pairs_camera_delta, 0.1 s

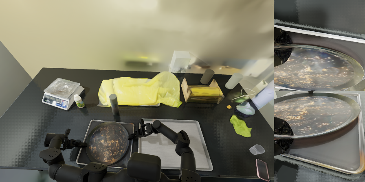R -77 460 1206, -75 51 42, 64 42 64, 6. L -476 507 1152, 72 35 60, 67 -56 -48, 5. Camera 1235, 2 -65 -76

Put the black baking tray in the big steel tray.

R: position x=+7 y=-5 z=-5 rotation rx=+0.0 ry=+0.0 rz=-0.1 grip=+14 | L: position x=-7 y=-4 z=-6 rotation rx=+0.0 ry=+0.0 rz=+0.0 grip=+14
